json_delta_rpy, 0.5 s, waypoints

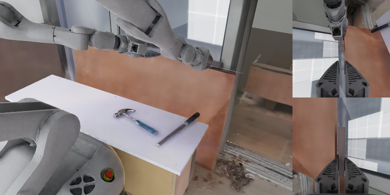R 789 -389 267, 89 -11 -44, 44 -5 90, 25. L 659 -173 330, 86 -38 -35, -35 7 -93, 24. Camera -325 -687 747, 73 43 -52, 51 -86 0

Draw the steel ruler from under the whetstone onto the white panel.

{"right": {"position": {"x": -20.2, "y": 11.4, "z": 11.6}, "rotation": {"roll": 1.5, "pitch": -1.7, "yaw": 3.8}, "grip": 0.18}, "left": {"position": {"x": -1.0, "y": 0.1, "z": -11.1}, "rotation": {"roll": -0.1, "pitch": 0.1, "yaw": 0.1}, "grip": 0.19}}
